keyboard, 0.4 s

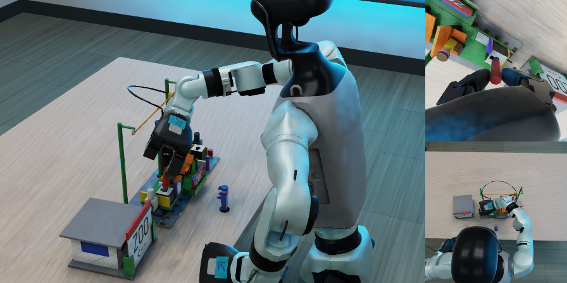R -101 750 1175, -29 96 -5, 21 1 -98, 14, tips -10 71 124, -9 93 122, -47 42 56. L 49 800 939, 40 57 72, -87 0 49, 30, tips 11 60 126, 12 98 130, 46 40 54. Camera 861, 0 50 87, 100 0 0

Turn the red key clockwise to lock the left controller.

R> a3 r3 s5 i1 e14 l2 x14 L> z6
